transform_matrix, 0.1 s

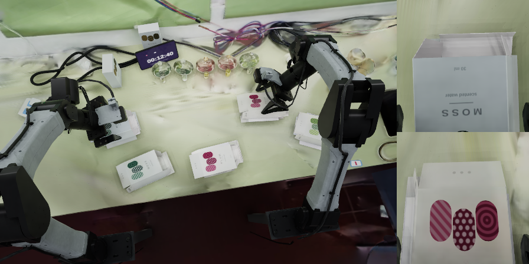R 397 -262 49, -16 61 -77, 96 -7 -26, 98. L 376 238 57, 19 -40 -90, -97 -19 -13, 98. Camera 62 3 809, 31 -4 -95, -14 -99 0
right matrix: 0.215 0.963 -0.162 0.397 0.786 -0.072 0.613 -0.262 0.579 -0.259 -0.773 0.049; gripper: 0.098
left matrix: 0.117 -0.974 0.193 0.376 -0.897 -0.187 -0.402 0.238 0.427 -0.126 -0.895 0.057; gripper: 0.098

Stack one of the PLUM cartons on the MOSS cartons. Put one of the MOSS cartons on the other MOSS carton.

right matrix: 0.218 0.962 -0.165 0.396 0.792 -0.075 0.606 -0.263 0.571 -0.263 -0.778 0.047
left matrix: 0.128 -0.973 0.190 0.374 -0.894 -0.196 -0.402 0.241 0.428 -0.119 -0.896 0.056
